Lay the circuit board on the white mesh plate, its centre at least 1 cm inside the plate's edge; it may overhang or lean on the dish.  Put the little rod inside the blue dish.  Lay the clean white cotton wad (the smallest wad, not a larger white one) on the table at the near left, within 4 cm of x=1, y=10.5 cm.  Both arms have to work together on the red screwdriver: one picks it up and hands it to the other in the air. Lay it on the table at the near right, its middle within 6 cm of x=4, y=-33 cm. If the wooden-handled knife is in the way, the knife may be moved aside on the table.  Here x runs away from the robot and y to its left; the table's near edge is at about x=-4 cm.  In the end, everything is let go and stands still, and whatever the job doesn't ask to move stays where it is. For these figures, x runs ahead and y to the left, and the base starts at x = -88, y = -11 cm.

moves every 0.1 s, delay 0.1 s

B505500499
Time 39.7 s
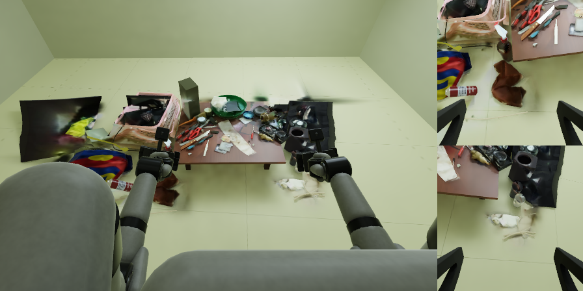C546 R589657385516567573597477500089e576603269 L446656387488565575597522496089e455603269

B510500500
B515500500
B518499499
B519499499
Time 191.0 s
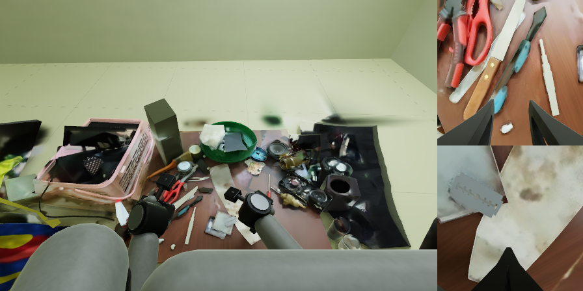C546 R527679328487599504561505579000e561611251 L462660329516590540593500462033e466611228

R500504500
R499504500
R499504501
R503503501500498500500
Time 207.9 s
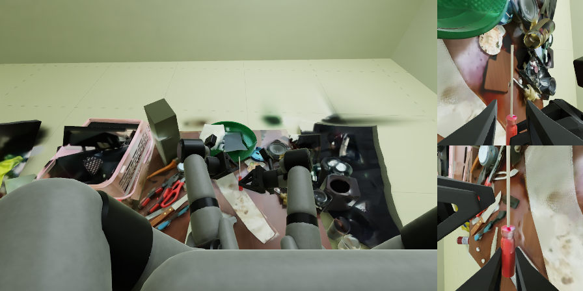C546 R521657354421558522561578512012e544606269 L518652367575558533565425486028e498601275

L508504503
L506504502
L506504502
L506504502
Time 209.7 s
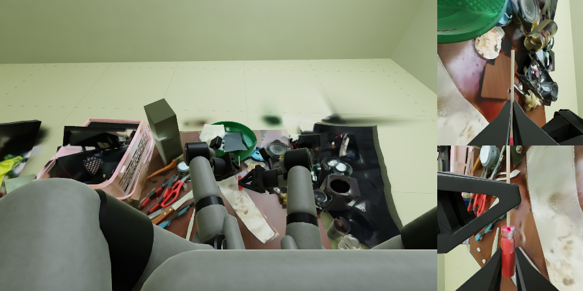C546 R520657354421557522560579512012e544606269 L523656369575557534564425485001e500600276

hold
R500501500500501500523
R500501500500501500523
R500501500500500500518
R501502499 L498503500
L498503500
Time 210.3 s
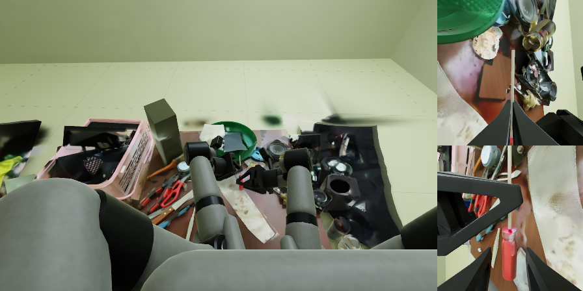C546 R520657354421557522560579512033e544606269 L523655369575557534564425485001e500600276

L499502500
L499501501
R508495498 L499502500
R516489496 L499502500
R527488496503499496500 L499502500
R533487498505497493500 L499502500
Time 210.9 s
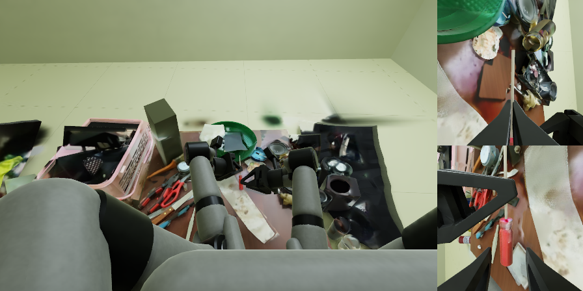C546 R525655353422558523561578513033e547607267 L523655369575557534564424485001e500600276

R525490499504498494500 L499502500
R525495502506497491500 L503503497501504502499
R527497504509495488500e522503492 L507503494502507503499e489507496
R533499505511494485500e525503490 L512504489504511506499
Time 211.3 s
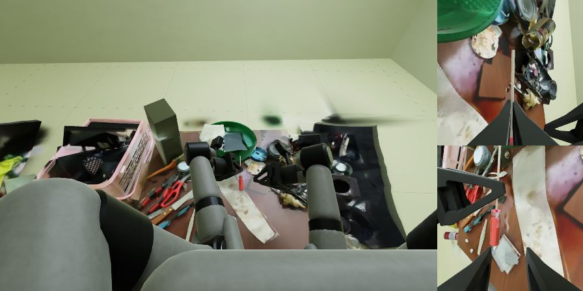C546 R536651353428564525569569521033e556609265 L524655368576557532564425483001e499601276

R534499505511495484500 L513508485505514509499
R534499506511495484500 L515508484506516510499
R534501505511495485500 L515509482506517509499
R535502504510495485500 L516509482506517509499
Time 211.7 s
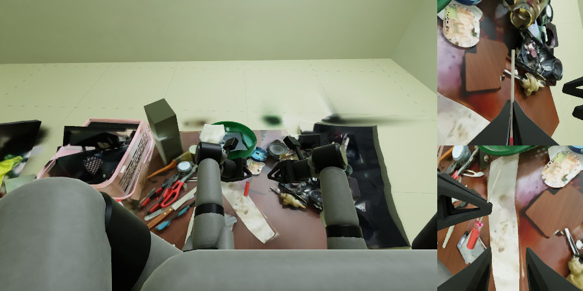C546 R548649356440574531579549538033e563609261 L532656362576562520565433464001e494604273

R535501503510496484500 L515508483507517509499
R534500504511496484500 L516507484507517509499
R535501504511495485500 L515507484507517509499
R535501504510495485500 L516506485507517509499
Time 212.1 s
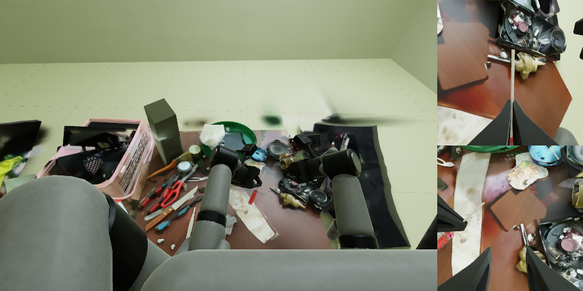C546 R562648359454579539584525549033e568610256 L540659354572569508560444444001e489605271

R534500504510495484500 L516506485507517510499
R533499505510495484500 L516506485507517510499
R534500504510496485500 L516505486507517509499
R534500504511496485500 L515506486507517509499
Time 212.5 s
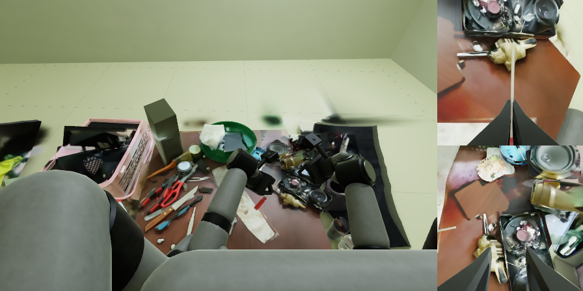C546 R575647361468581548582499557033e572610252 L548661346564577498550456426001e486604272

R532499504511495485500 L515506486507518509499
R530500503510495486500 L516506487507518509499
R529500504509496487500 L516505488508517509499
R523503502507497490500 L517504487508517508499
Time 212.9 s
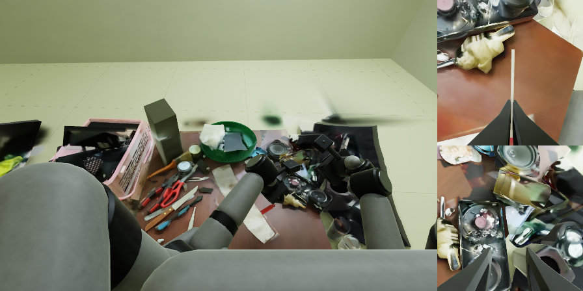C546 R589646363482578560575472560033e575610247 L556663339553584490534468412001e485602275

R517503501505497493500 L517504487507517508499
R508502500502499497500 L517505488507517509499
R503502499 L519502489508518508499
L521501489508518507499
